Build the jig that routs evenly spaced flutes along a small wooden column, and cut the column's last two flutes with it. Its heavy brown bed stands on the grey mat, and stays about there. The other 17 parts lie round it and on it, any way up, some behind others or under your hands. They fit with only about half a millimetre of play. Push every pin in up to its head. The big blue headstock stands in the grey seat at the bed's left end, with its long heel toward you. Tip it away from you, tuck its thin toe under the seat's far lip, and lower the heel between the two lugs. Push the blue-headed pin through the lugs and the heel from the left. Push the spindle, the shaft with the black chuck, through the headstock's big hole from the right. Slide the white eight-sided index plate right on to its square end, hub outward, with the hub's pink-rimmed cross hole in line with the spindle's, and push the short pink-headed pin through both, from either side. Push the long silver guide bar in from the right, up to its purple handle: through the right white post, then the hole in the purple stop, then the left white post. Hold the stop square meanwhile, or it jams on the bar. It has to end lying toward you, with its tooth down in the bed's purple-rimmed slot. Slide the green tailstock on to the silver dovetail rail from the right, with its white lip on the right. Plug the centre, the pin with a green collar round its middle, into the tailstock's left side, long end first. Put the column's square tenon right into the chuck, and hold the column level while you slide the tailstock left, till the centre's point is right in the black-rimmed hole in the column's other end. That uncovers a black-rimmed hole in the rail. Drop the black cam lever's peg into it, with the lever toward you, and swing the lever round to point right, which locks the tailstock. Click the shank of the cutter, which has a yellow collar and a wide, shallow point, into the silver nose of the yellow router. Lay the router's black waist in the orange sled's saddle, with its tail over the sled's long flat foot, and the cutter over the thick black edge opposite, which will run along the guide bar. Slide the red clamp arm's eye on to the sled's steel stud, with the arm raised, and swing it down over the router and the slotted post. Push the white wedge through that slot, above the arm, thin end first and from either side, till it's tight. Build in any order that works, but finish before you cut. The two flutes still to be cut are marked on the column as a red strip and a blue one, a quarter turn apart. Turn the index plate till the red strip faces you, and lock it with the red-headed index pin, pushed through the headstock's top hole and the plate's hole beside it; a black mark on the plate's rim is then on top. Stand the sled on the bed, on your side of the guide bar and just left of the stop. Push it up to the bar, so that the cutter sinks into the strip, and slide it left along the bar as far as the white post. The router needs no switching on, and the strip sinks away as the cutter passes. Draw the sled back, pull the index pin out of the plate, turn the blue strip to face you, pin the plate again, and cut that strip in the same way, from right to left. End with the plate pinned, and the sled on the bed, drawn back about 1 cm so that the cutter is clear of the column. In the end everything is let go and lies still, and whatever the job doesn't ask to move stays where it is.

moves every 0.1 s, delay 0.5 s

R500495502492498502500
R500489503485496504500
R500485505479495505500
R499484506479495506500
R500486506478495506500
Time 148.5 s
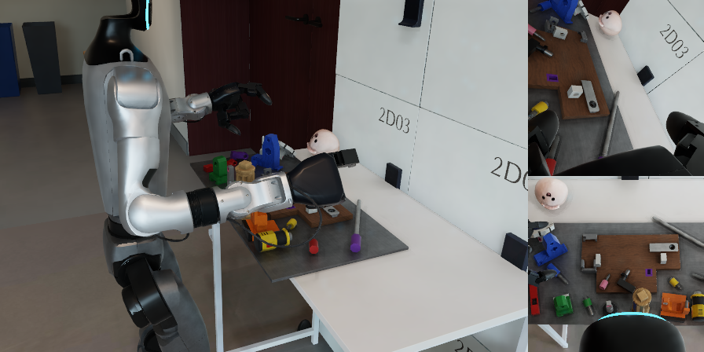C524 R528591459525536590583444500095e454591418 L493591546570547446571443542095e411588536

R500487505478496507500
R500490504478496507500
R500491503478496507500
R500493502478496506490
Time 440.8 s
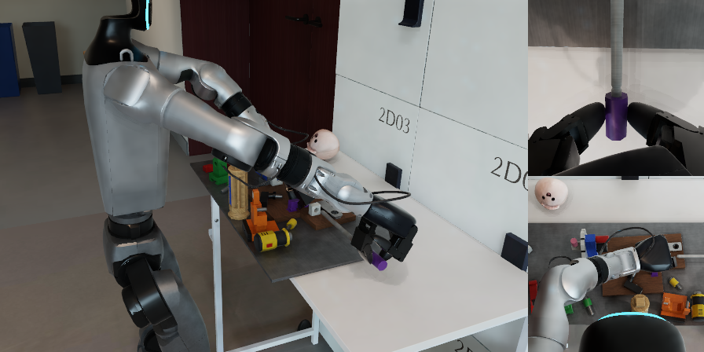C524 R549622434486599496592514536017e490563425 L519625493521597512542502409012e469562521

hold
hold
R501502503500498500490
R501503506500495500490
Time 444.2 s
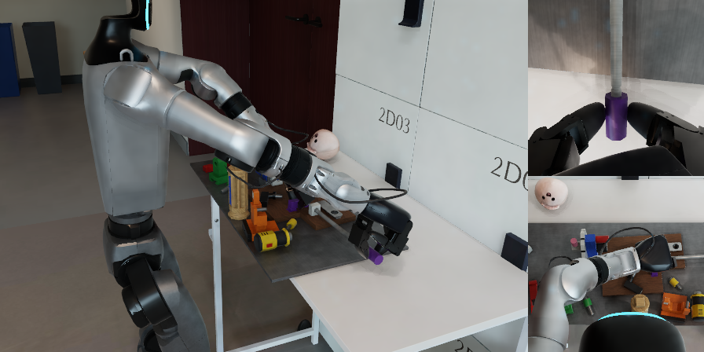C524 R548623441487599497590513542017e491565427 L519625493521597513543502410012e469562521

R497501507502501498490
R497500508500501503490
R497500507497501509490
R497501506496500512490
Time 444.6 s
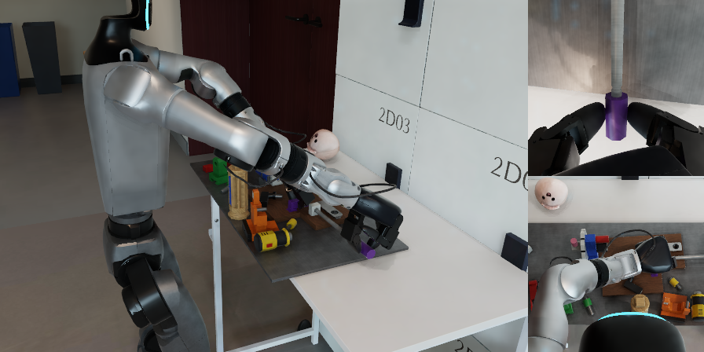C524 R546623446488599496590512542017e491564426 L519625493523596515545503411012e469562521

R497501504498500506490
R498501504502500498490
R497501504505500491490
R497501505507501489490
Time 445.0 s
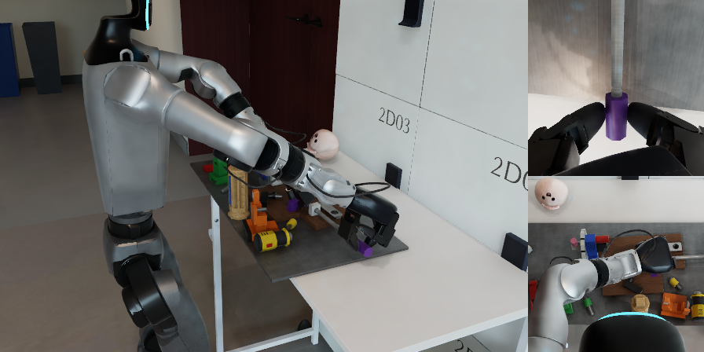C524 R545623448489599497590511542017e491564426 L518624493523596515544503410012e469561521

R497500508503501496490
R497499510499501505490
R498500509499500507490
R497501507500499504490
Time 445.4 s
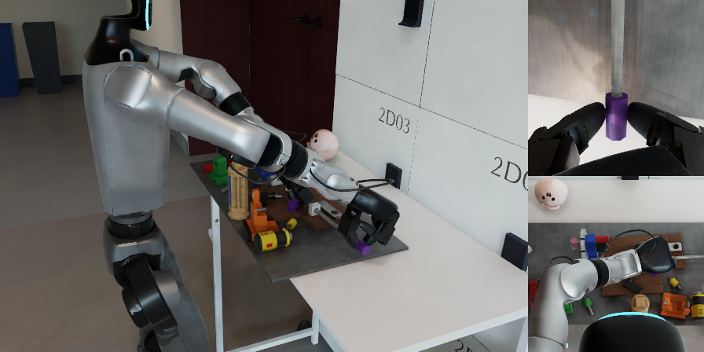C524 R545624449486599495589515542017e492563428 L518624493523596515544503410012e469561521

R497502507502499502490
R497502506
R497502506
R497502506
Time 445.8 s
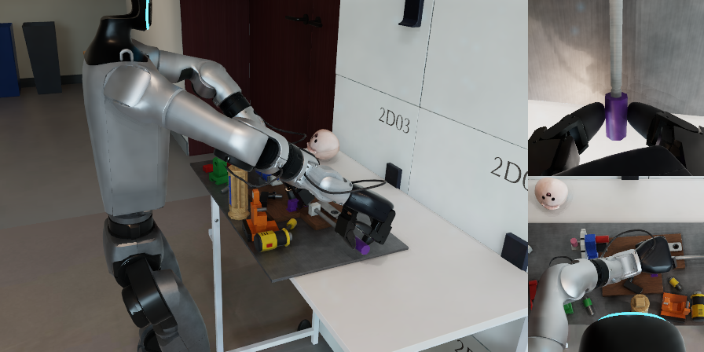C524 R544623449490599495591511541018e491564427 L518624493523596515544503410012e469561521

R497501506
R498501506
R498501506
R498501505
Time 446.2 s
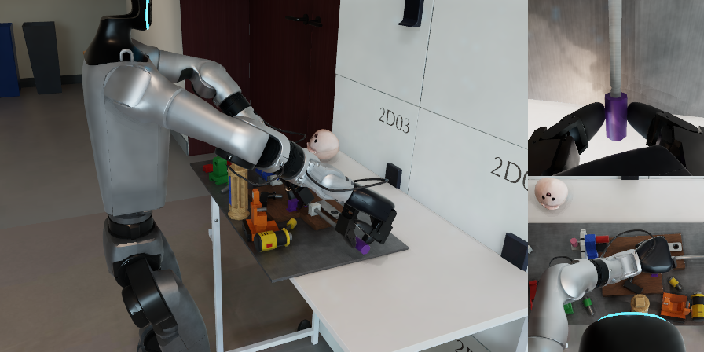C524 R544623449488599495591513540018e491564427 L518624493523596515544503410012e469561521

hold
hold
hold
R498500503502500496490
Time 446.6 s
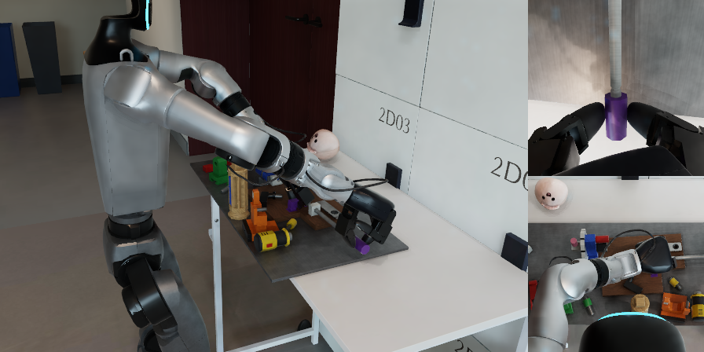C524 R544623450488599495590513541018e491564427 L518624493523596515544503410012e469561521

R496500507503500493490
R495500510501500498490
R494500513499499505490
R493500515497499510490
R493501517497497511490
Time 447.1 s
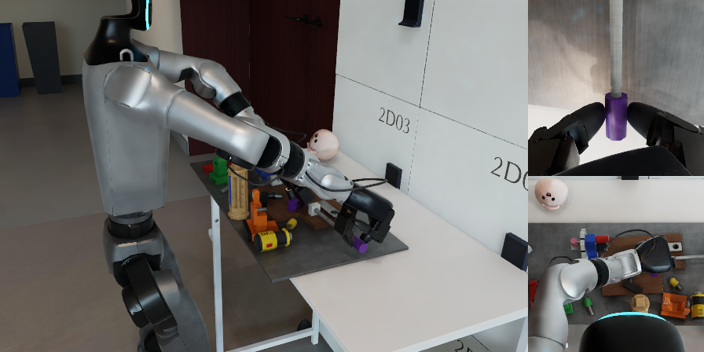C524 R544624451488599496590513542018e491564428 L518624493523596515544503410012e469561521

R493502517498496509490
R492502519502495503490
R491502522504494498490
R490502524506494496490
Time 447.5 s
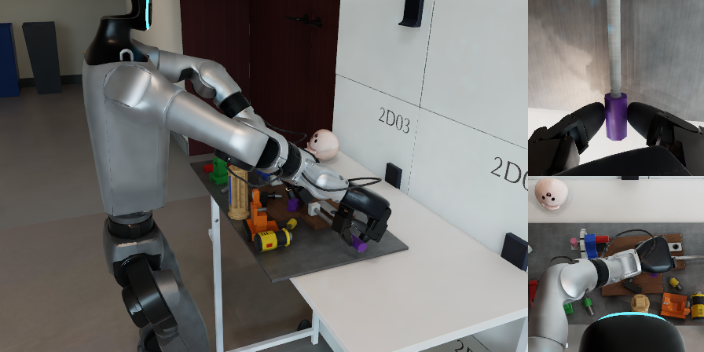C524 R543623451488599495592513538018e491564428 L518624493523596515544504410012e469561521

R491502524506494498490
R491503524505494501490
R491503523505493503490
R491503523505493503490
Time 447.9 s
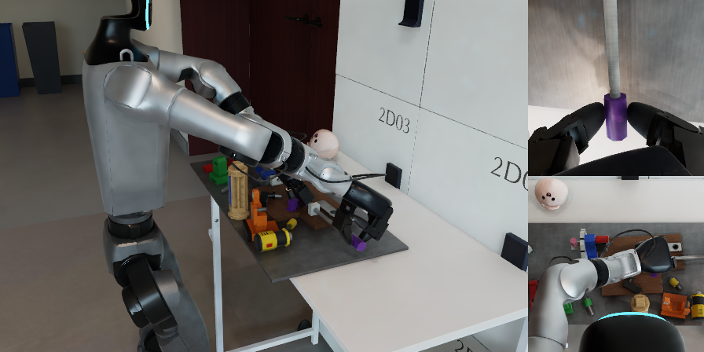C524 R543623451484598492592518535018e492563429 L518624493523596515544504410012e469561521

R491503523505493503490
R491503523505493503490
R491503523505493504490
R491503523505493504490
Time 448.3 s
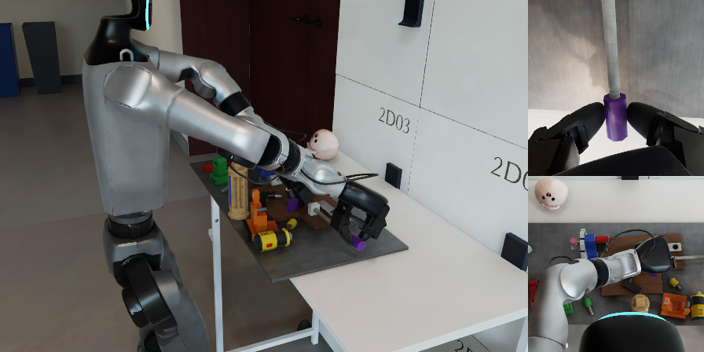C524 R543623451490599492593512534018e492564428 L518624493523596515544504411012e469561521

R491504523505493504490
R492503523505493503490
R492503523505493503490
R491503523505493504490
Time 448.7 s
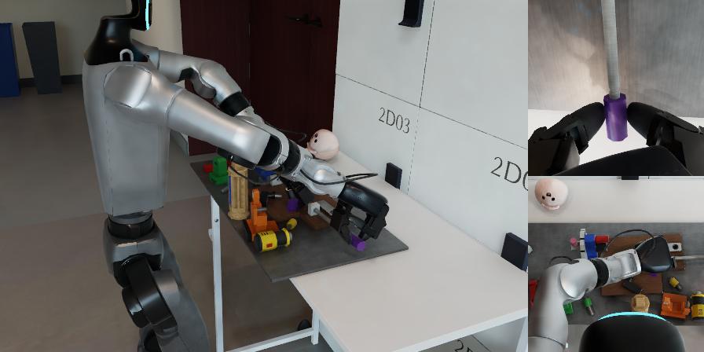C524 R543622451490599492593512534018e492564428 L518624493523596515544504411012e469561521

R491503523505493504490
R491503523505493504490
R500500500500500500490
hold
R499501502
R499501503
R499501503
R500503502503495502490
R501505500505491504490
R501504501505492504490
R500502500502495503490
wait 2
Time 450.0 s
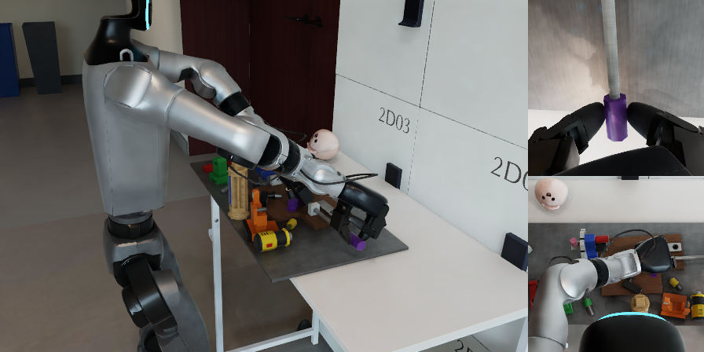C524 R543623451490599493593512535018e492564428 L518624493523596515544504411012e469561521

hold
R499501501501499497490 L500500499501499501491
R499501502503500493490
R499500503503500493490 L500500501502501501491
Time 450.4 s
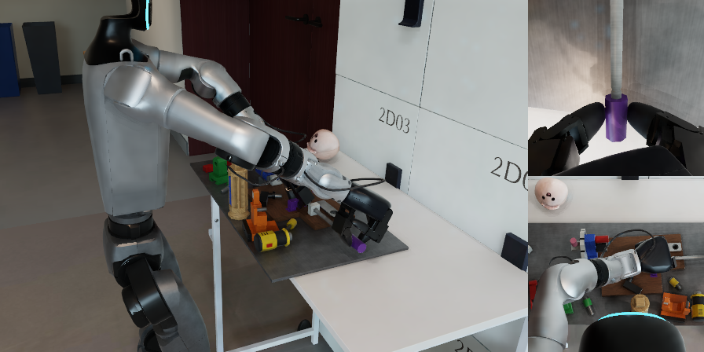C524 R543624451486599496590514541018e491564427 L518624493523596515544504411012e469561521

R499499504503500495490 L500500500501504501491
R499499506500500503490 L500500500498503500491
R498499507497499509490 L500500501496502499491
R498499506494499512490 L500500499496498498491
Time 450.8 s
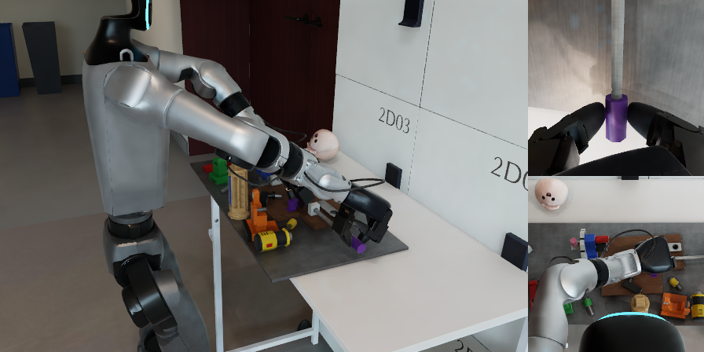C524 R543624451488599497590512542018e491564427 L519624493523596516545504411012e469561521

R497500507494498513490 L500500499497496499491
R498500507497498507490 L500500499500495500491
R498501507500498501490 L500500498503495502491
R496501509504498494490 L500500499504499502491
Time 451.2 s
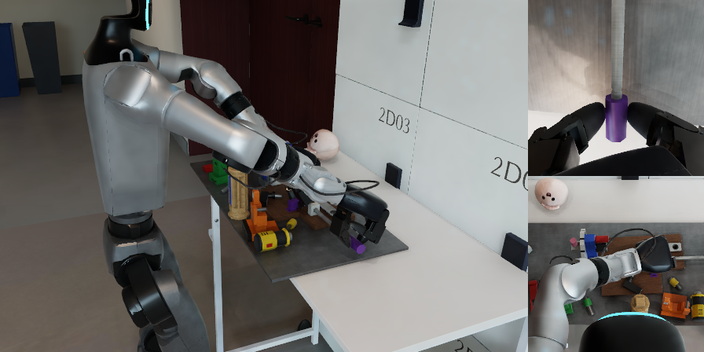C524 R543624451490599497591510541018e491564426 L519624493523596515543504410012e469561521

R496501510507498489490 L500500500505502502491
R496500511507498490490 L500500500501504500491
R496500512506498492490 L500500501499505499491
R496500513503498500490 L499500500498502499491
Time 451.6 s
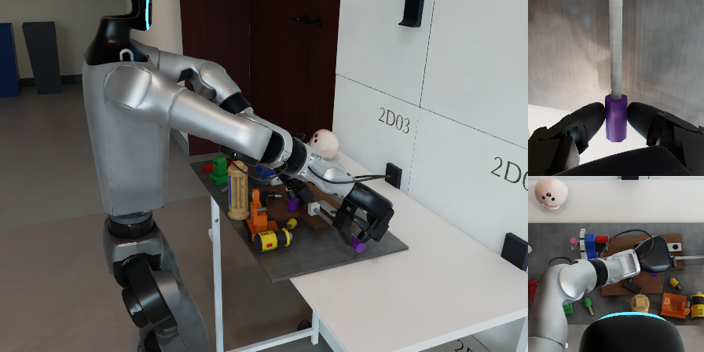C524 R542624452479598492590522539018e492563430 L519625493524596514546502411012e469562521

R496500514500497506490
R498500508499498506490
R501500495497502502490
R503499491498503500490
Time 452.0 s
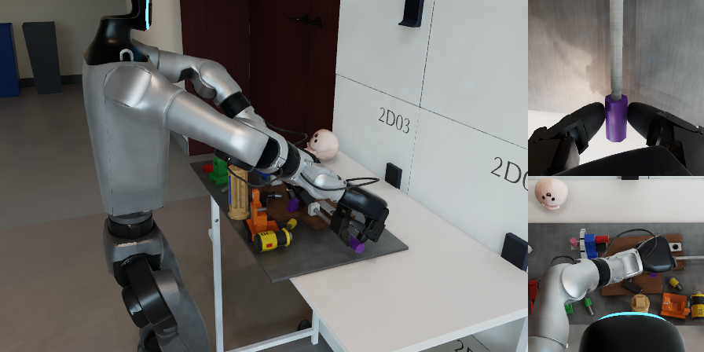C524 R542624451491599495591510540018e491564427 L519625493522596517545505411012e469561520

R503499491497503499490
R503499491498503499490
R503499491498503499490
R503499491498503499490
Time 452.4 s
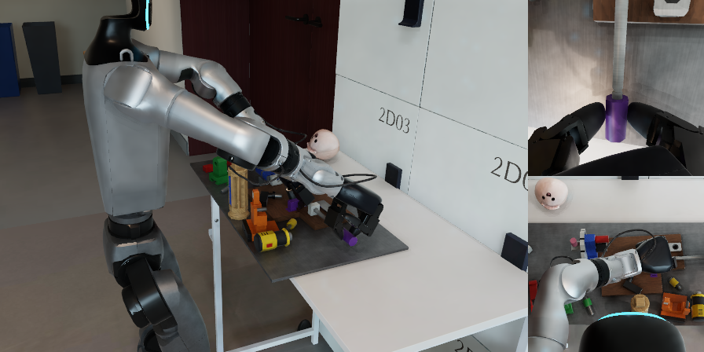C524 R540624458486599498588513545018e492564429 L519624493523596516544504410012e469561521

R503499492498503499490
R503499493498502499490
R503499494
R502499496
R502499497
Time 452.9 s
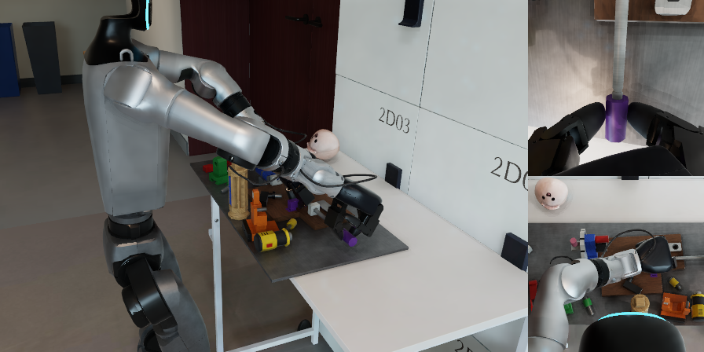C524 R540624458485599498588514544018e492564429 L519624493524596515544504410012e469561521

hold
hold
hold
hold
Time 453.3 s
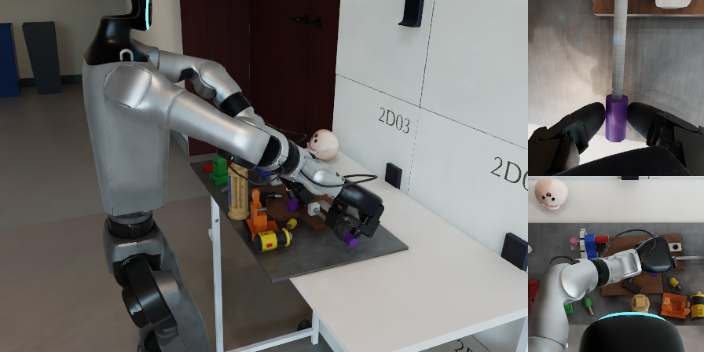C524 R540624457485599497589514543018e492564429 L519624493524596515544504410012e469561521

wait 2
R500499503501500496490 L500500500501499501491
R499498505502501493490 L500500500502498501491
R498498507503501493490 L500500500501500501491
R497499510504500496490 L501500500501503500491
R496499512501499503490 L500500500498503499491
R495500512499499508490 L501499500497502498491
R494501514497498511490 L500499500497499498491
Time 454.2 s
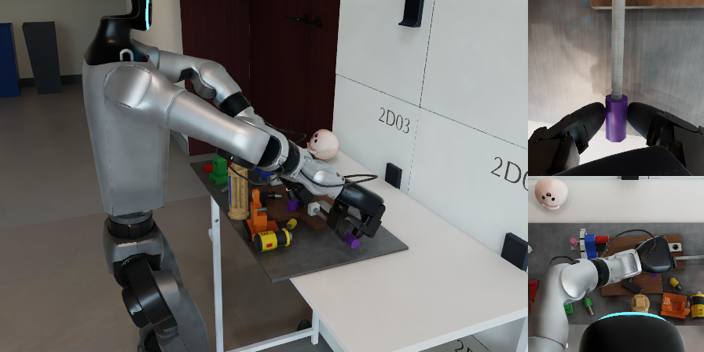C524 R541624456488599496590512542018e492564428 L518624493523596516544504410012e469561521

R494502515498497512490 L501499500498496498491
R494501516500496507490 L501500499500496500491
R493501517503496503490 L502499499503496501491
R492502518505496497490 L501500499504499501491
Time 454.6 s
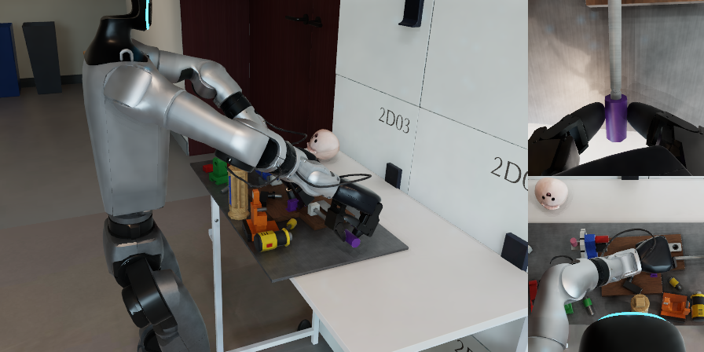C524 R541623455490599495592511539018e492564429 L518625493523596514543503410012e469561521

R492502519507496493490 L501499499503502501491
R492501520506496496490 L501499499501502499491
R492501522505495500490 L501499499499502499491
R492502521504495503490
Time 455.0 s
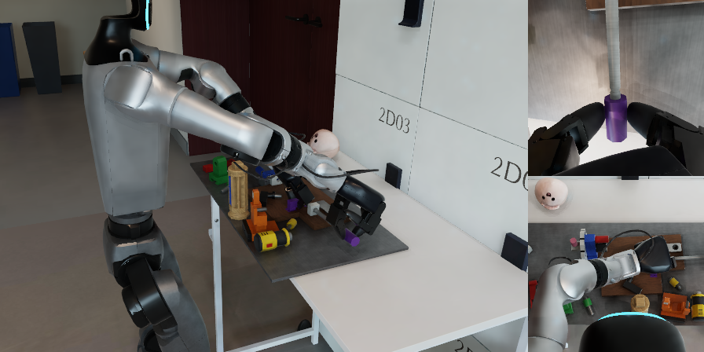C524 R541623456482598491591520537018e493564431 L518625493523596514546502411012e469562521

R493502517504496503490
R494502515504496502490
R494501514504496502490
R494501515504496502490
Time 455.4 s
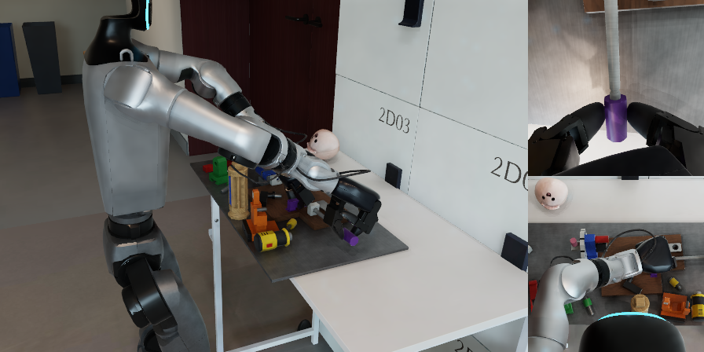C524 R540623457490599493592512537018e492564430 L518625493522596516545505411012e469561521

R494502514504496502490
R495501511503497502490
R497501506
R498501503
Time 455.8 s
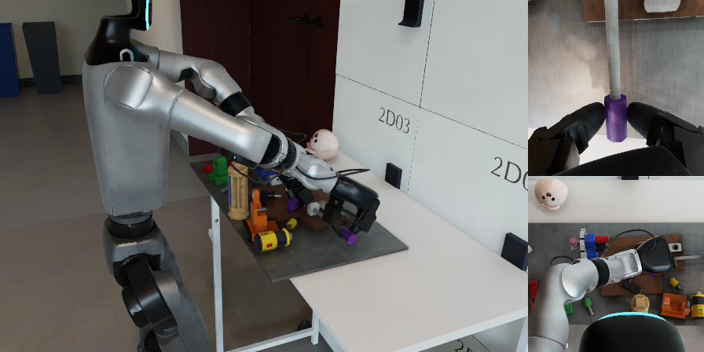C524 R540623458489599493592513537018e492564431 L518625493522596515545504411012e469561521

hold
hold
hold
R498500502501500498490 L501500500501500500491
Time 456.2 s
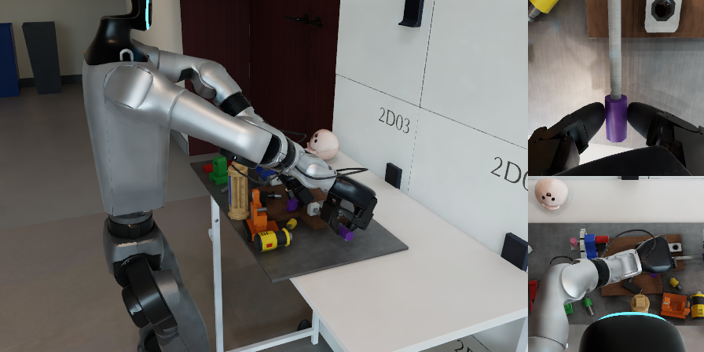C524 R539623461488599496590513541018e492565431 L518625493522596515545504411012e469561521

R496500504503500495490 L500500500502499500491
R496500506503500494490 L500500501502501500491
R496500507503500496490 L500500501501503500491
R496500508500499503490 L500500500499503499491
R497500507497499508490 L500500501497502499491
R498501503494500510490 L500500501497498499491
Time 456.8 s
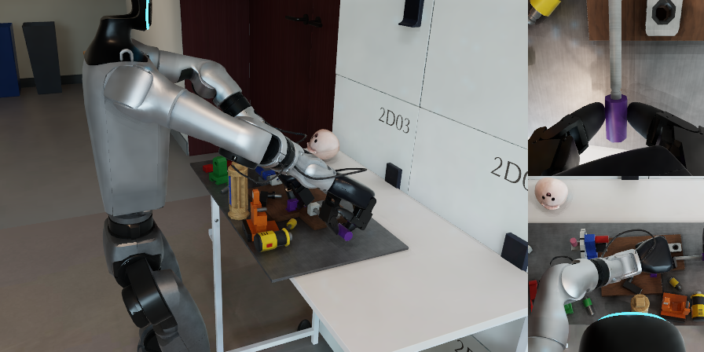C524 R538623461490599497591510540018e492565431 L518625493522596515545504411012e469561521

R499501500493501510490 L500500500498495499491
R499501500495501505490 L500500500500494500491
R499501500498501500490 L500500500502495502491
R499501500501501494490 L500500500503499502491
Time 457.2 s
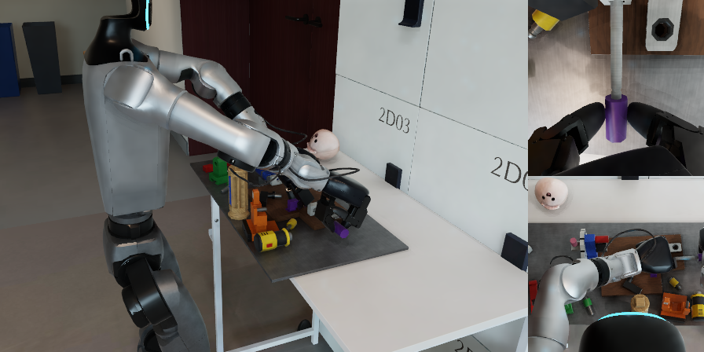C524 R537623465490599499591509541018e492566431 L518625493523596515543503410012e469561521

R498501502503500490490 L500500500503501502491
R498500504503500493490 L500500500501502501491
R498499506501500498490 L499500500499501500491
R498499506
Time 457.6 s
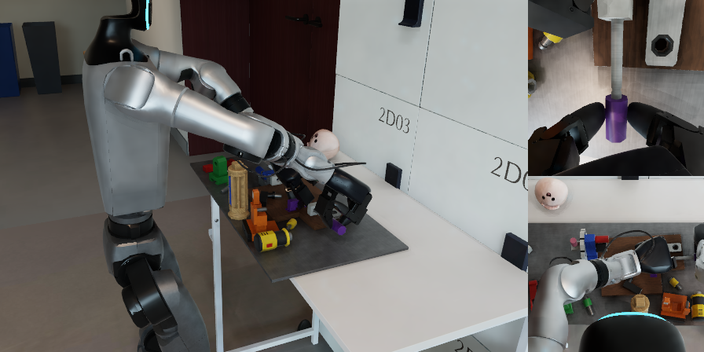C524 R536623466480598494589520541018e493564435 L519625493524596514545502411012e469562521

R499500505
hold
R501499498
R502499498
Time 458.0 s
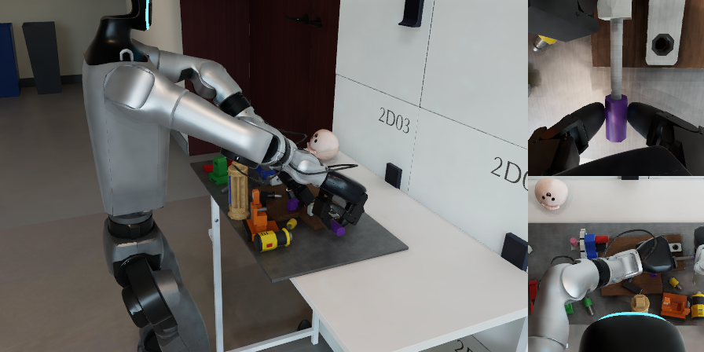C524 R535623466488599496591513539018e493566434 L519625493523596516545504411012e469561520

R502499498
R502499498
R501499498
R501499498
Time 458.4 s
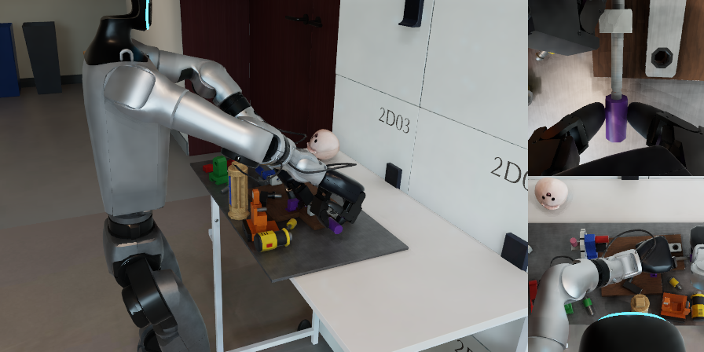C524 R535624468487599497590514541018e493566435 L519624493523596515545504411012e469561521

R501499498
R501499498
R501500498
R501500498
R500500500501500497490 L500500500501500501491
R499500503502500494490 L500500500502500501491
R498500504503500494490 L500500501502501501491
R498500506502500495490 L500500500501504500491
R497500508499499502490 L500500500499503499491
R496500510497499508490 L501500501497502498491
R495501510496498511490 L500500500497499499491
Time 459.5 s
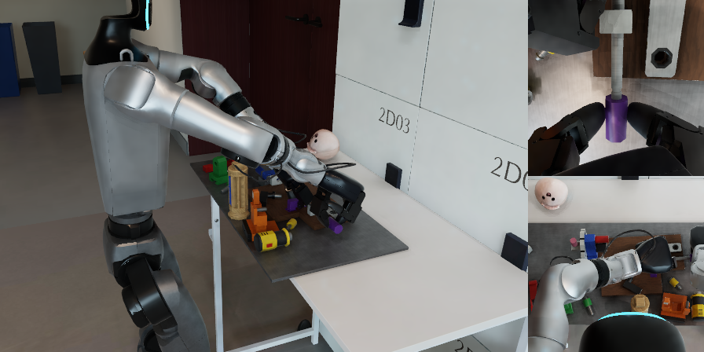C524 R535623469489599497590512541018e493566435 L518625493523596515545503411012e469561521

R495501511496498511490 L501499500498496499491
R494502510498498507490 L501499500501495500491
R494502511501498502490 L501499500503495501491
R494502511504498496490 L501499500503499501491
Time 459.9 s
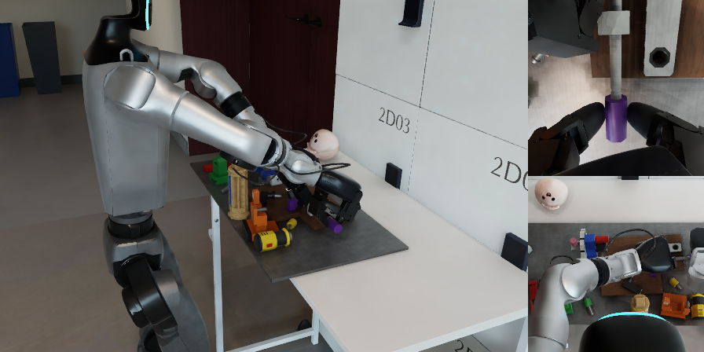C524 R534623469491600497592509539018e492567435 L518625493523596515543503410012e469561521

R493502512506498492490 L501499500503502501491
R493501512504498495490 L501499500501502500491
R494500512502498500490 L501500501499502499491
R495501510501498502490
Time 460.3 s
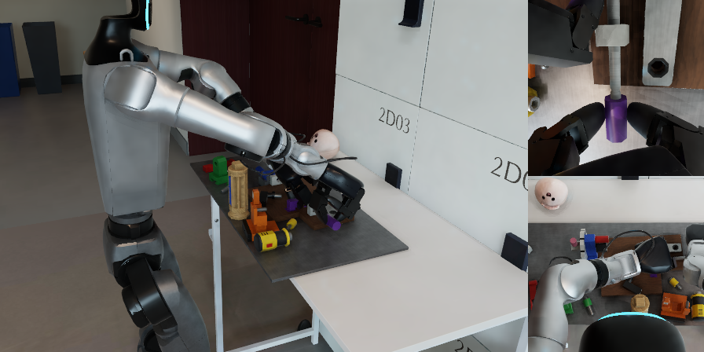C524 R534623471482598492590519538018e493566439 L518625493523596515546503411012e469561521

R495501509501497502490
R496501507
R497501506
R497501506
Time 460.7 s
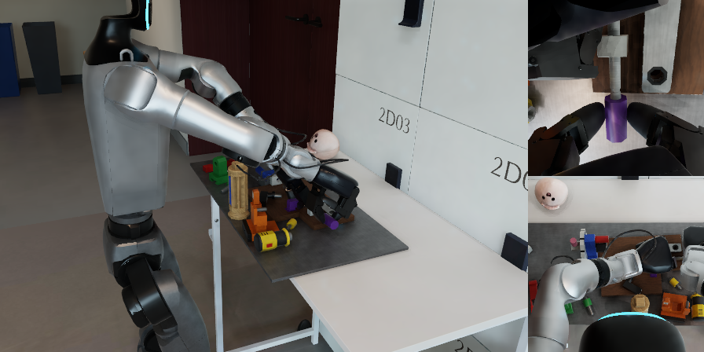C524 R533623472489599496592512538018e493567438 L518625493522596516545505411012e469561521

R497501506
R497501504
R498501503
R498501503
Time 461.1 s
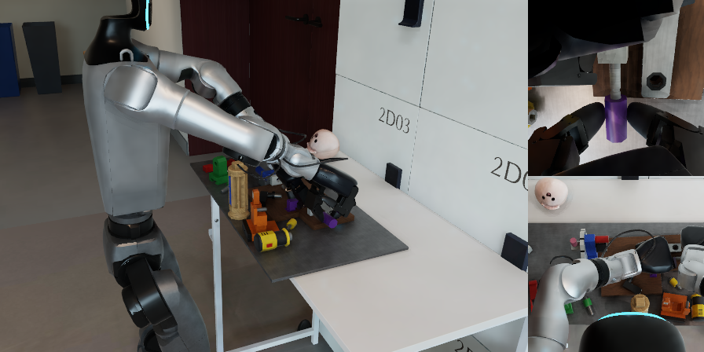C524 R533623473488599496591512539018e493567439 L518625493522596515544503410012e469561521

R498501502
R499501501
hold
hold
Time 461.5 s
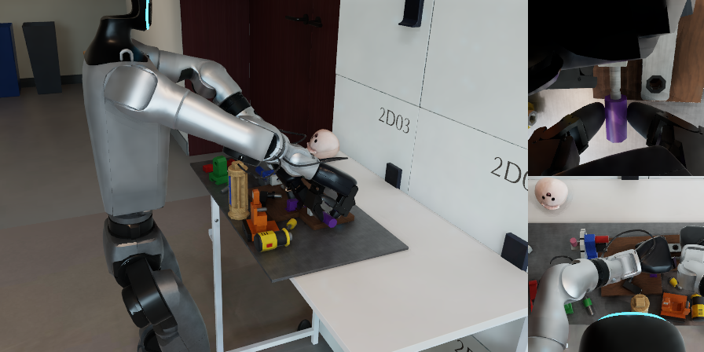C524 R532623474488599496591513540018e493567439 L518625493523596514544503410012e469561521

hold
R500500499500501500518
R500500499500501500518
R500500499500501500516
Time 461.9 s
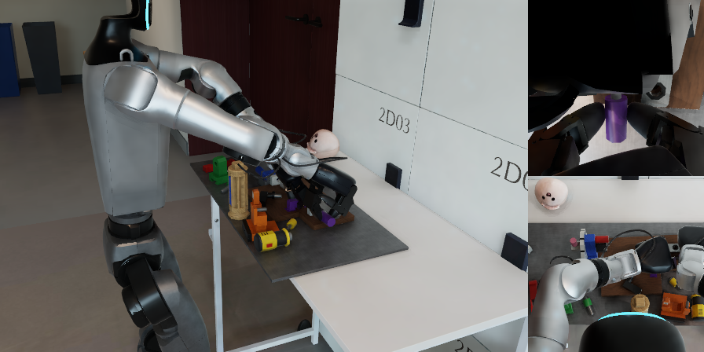C524 R532623475487599496590513541018e493567439 L518625493523596514544503410012e469561521

R500500499500501500511
R501500498500501500508
R500500499500500500507
R501500499500500500506
R501500499500500500506
R501501497507501500506 L499499499501500498491
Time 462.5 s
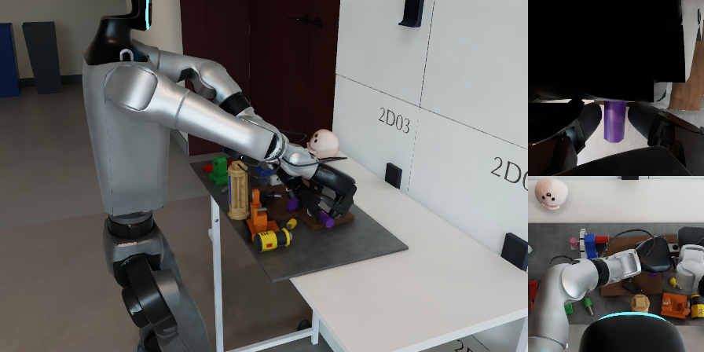C524 R532623475487599496590513541024e493567439 L519625493523596515545503411012e469561521

R502501494514502500506 L499499499502500496491
R502501494519502500505 L499499499502500497491
R503497499521501499505
R503496503515500499472
R502496504508500499472
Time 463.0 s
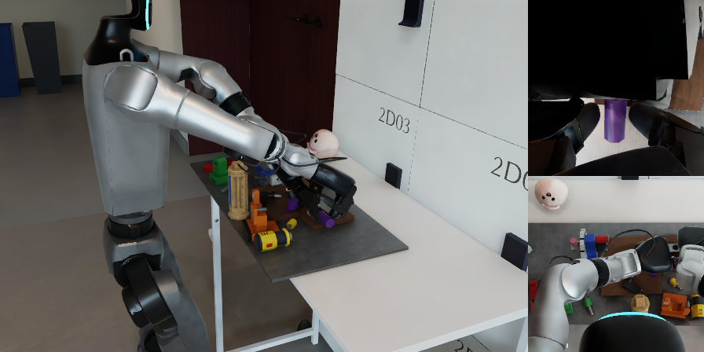C524 R532623475487599497590513541026e493567438 L519625493523596515545503411012e469561521

R500497505503499500481
R500498504502499500486
R500498504502499500486
R500498503502499500486
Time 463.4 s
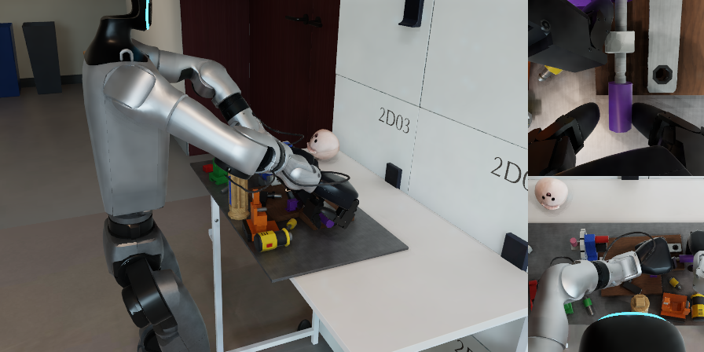C524 R532625471487598516592506540024e490569431 L518625493526595516545503411012e469561521

R500498503
R500498503
R500498503
R500498503
